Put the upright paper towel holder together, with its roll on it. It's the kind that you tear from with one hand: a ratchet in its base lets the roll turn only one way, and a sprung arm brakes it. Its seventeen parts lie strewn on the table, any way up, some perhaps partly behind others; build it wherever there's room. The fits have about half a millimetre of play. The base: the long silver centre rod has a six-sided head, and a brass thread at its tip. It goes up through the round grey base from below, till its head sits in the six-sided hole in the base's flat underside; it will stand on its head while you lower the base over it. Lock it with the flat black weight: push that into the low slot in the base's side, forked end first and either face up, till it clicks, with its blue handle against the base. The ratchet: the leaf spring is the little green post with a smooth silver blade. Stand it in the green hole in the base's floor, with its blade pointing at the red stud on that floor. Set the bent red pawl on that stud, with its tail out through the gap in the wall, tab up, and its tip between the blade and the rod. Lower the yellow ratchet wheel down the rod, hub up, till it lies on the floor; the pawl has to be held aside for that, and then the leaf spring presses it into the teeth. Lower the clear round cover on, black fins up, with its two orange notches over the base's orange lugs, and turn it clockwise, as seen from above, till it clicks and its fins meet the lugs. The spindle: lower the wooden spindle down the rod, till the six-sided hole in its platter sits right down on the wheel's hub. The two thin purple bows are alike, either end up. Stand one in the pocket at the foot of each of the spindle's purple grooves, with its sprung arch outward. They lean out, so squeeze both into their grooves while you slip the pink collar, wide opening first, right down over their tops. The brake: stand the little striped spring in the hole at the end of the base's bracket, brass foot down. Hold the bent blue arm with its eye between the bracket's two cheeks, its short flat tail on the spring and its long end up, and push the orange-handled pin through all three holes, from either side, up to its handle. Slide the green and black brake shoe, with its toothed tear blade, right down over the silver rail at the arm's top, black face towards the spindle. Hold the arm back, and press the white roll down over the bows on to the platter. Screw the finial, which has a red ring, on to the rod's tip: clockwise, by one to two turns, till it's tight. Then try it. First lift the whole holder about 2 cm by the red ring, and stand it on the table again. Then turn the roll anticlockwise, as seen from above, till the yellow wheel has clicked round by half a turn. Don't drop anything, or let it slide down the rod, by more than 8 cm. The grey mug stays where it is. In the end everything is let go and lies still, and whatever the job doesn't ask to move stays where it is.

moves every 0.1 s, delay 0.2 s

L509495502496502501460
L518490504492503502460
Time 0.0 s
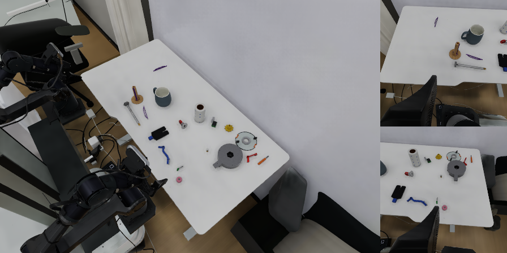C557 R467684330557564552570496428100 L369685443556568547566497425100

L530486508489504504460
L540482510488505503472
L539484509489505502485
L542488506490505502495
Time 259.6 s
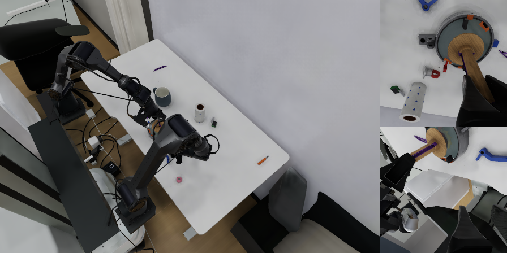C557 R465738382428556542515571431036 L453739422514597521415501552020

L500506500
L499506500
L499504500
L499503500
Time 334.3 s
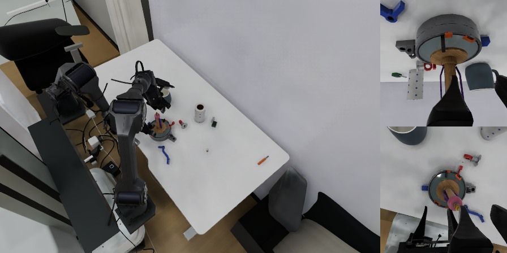C557 R464721420517598508590487458035 L438748421535572560420489559051

R553531481476464486500 L435512527506504519500
R552538479473463487500 L435510527506504519500
R550540477471462489500 L435505530506503519500
R550540475470462491500 L435502531506503519500
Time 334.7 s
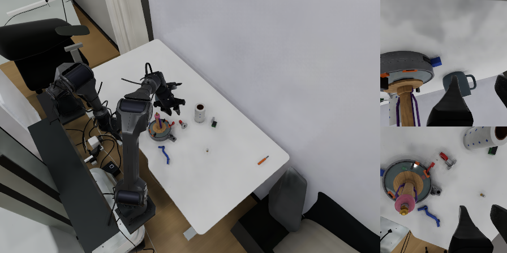C557 R481728415532595495595468499035 L418751431523572565427468561051

R548539472468461494500 L451499524504501514500
R547539470466461496500 L466499517503500510500
R545539468464460499500 L501500500499498500500
R543539467463460500500 L526502488496497492500
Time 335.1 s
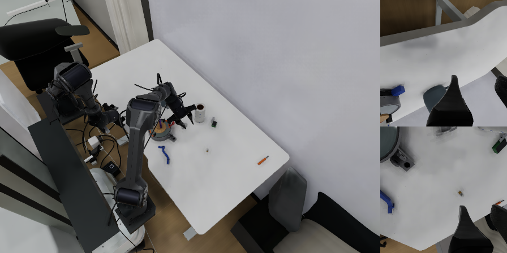C557 R497741406544587480582469548035 L402750439514570570435453560051

R536534470468466502500 L548499480493495486500
R529529475472471502500 L560496478493494482500
R517518484483482502500 L564490481494493481500
R507509492491489501500 L563486484495493481500
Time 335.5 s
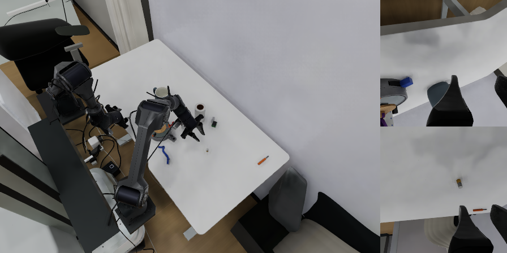C557 R510751396553579468558494581035 L413750433520572566428465560051

R501504497496495501500 L554485489496493484500
R499503498498497501500 L545486493496494486500
R499503498 L526491497498496492500
R499503498 L513496500499497496500
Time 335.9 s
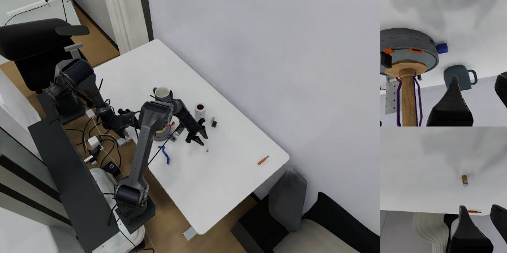C557 R512753395555577467551500586035 L432746428530571564419484556051

R499502498 L505499502
R499502498 L502500502
L501500502
L501501502
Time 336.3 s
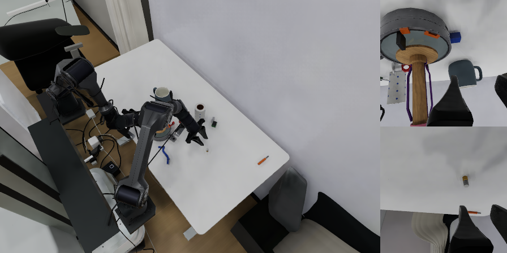C557 R512753394555577467550501586035 L435745428531571564417487555051

L501501502
hold
hold
hold
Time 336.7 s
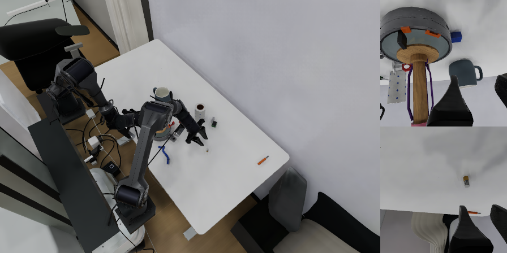C557 R512754394555577467550501587035 L435745428531571564417487555051

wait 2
R501507499
R503514498500502500500
R505522497
R507523497501503500500
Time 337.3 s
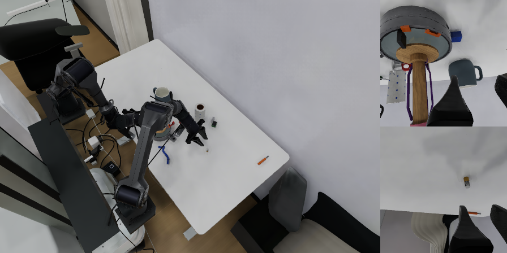C557 R512755394555577467549503587035 L435745428531571564417487554051

R508519500502503499500
R509514501503503499500
R509510501503502499500
R509508501502502499500
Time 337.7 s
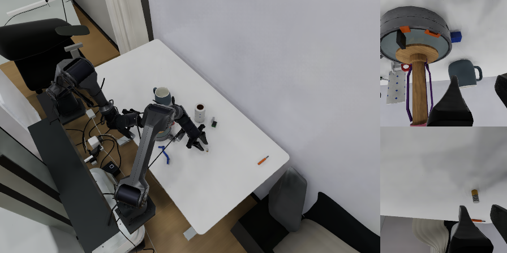C557 R513763392554577465551504586035 L435745428531571564417487554051

R509506501
R507504502
R507504501
R508504501503501499500
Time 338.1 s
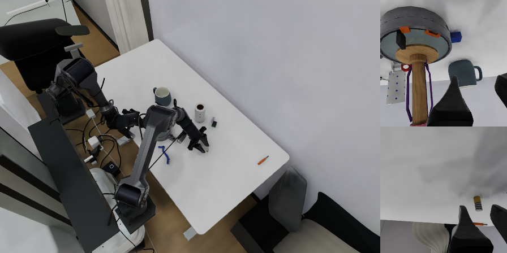C557 R515766391553577464551504586035 L435745428531571564417487554051

R508504500503502499500
R507502501502502499500
R504501500
R503499502
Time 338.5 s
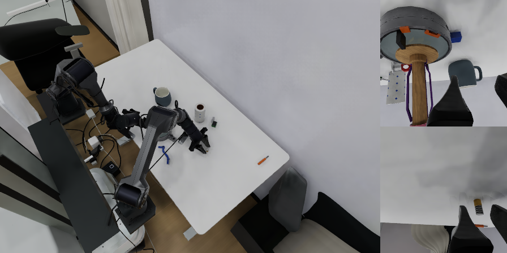C557 R516768391553577465551503586035 L435745428531571564417487554051

R503498502
R503498503
R503498502
R503498502
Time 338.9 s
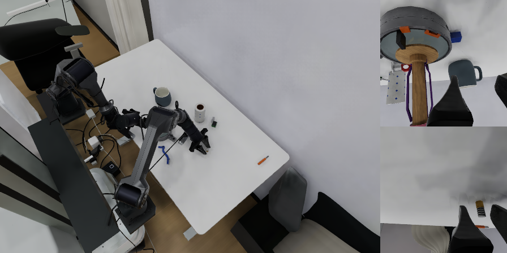C557 R516768391553577465551503586035 L435745428531571564417487554051

R502498500
hold
hold
R500499499500500500465
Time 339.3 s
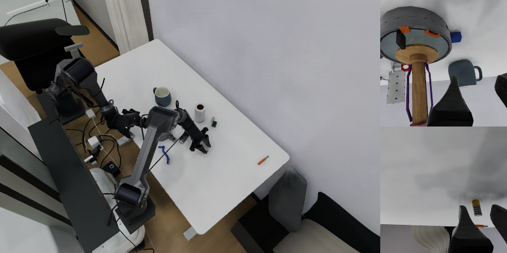C557 R517768391554577466552502586035 L435745428531571564417487554051

R500499499500500500465
R500499499500500500480
R500500499500500500493
R500499499500500500493
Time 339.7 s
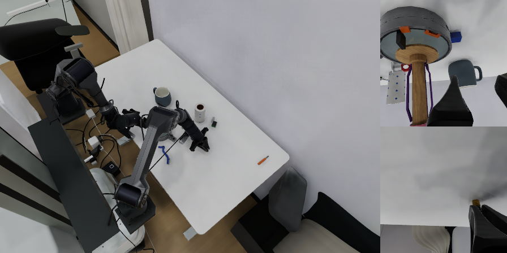C557 R517768391554577466552502585007 L435745428531571564417487554051

R500499500500500500493
R500500500
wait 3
R500493499 L504507491489494498500
R500486498500502500493 L508515482479488496500
R498481495504510500493 L512519472470484494500
R497478492508519501493 L515519466465483493500
R493483488513533503493 L512512474475488495500
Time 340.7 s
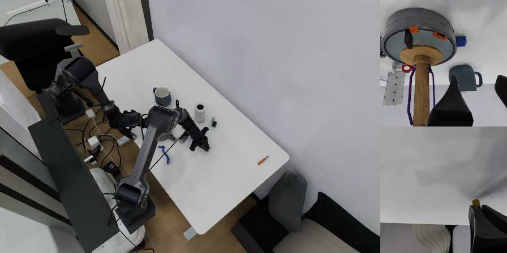C557 R517765391553577465554501584007 L437749426527579556412497547051

R490488485517543504493 L508504483485494496500
R486491488519550505493 L505498491493498497500
R484491494520553505493 L503497492496499498500
R483489502520554506493 L503497493497500498500
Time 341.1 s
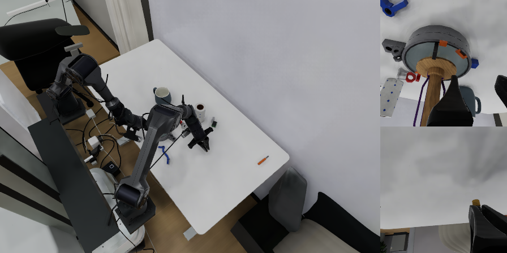C557 R515760386535584459583492555008 L439753421524587543407508536051

R482487508519555506493 L503496494497500498500
R476490513518555508493 L503497494497501499500
R471492517517555510493 L502498496
R460501521514554513493 L500500498
